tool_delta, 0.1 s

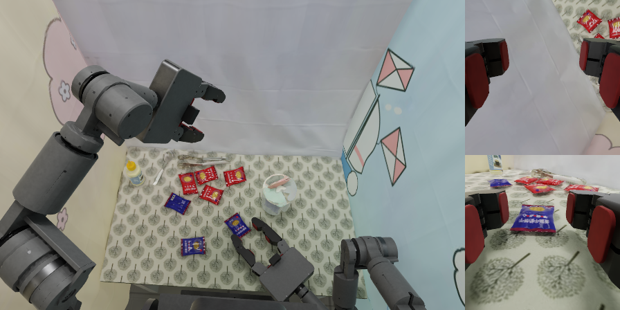R 57 1217 337, -63 19 76, 77 -1 64, 90. L -70 726 542, 32 82 48, -54 57 -62, 106. Camera 1261, 0 87 49, 100 0 0

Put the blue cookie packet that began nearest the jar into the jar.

R497499501499500501499 L504498499500501500500
